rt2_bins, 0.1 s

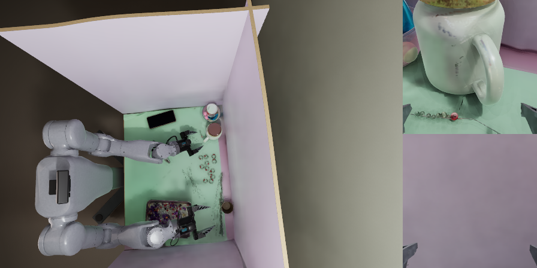R 556 -185 304, 94 17 -28, 17 -99 -2, 82. L 517 193 45, 79 31 -53, 37 -93 0, 83. Camera 536 47 1418, 0 13 -99, 100 -5 -1

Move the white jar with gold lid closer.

0 128 128 128 128 128 128 2 138 132 121 128 128 128 0
